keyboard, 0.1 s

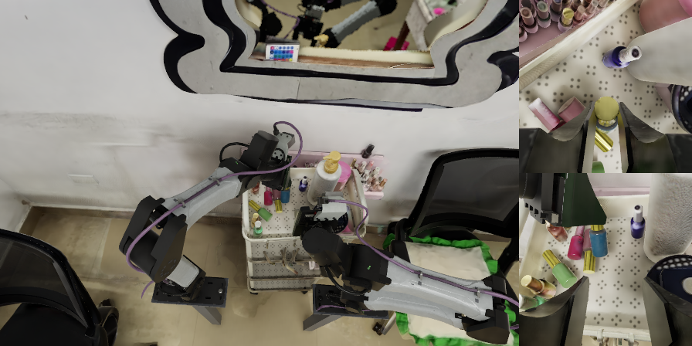R 143 722 333, -13 26 96, 99 13 10, 51. L 96 765 453, 64 64 43, 74 -35 -57, 20. Camera 1016, 2 85 53, 100 -2 0

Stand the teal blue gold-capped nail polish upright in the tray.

L> d2 f2 w1 i3 q1 j1 x12
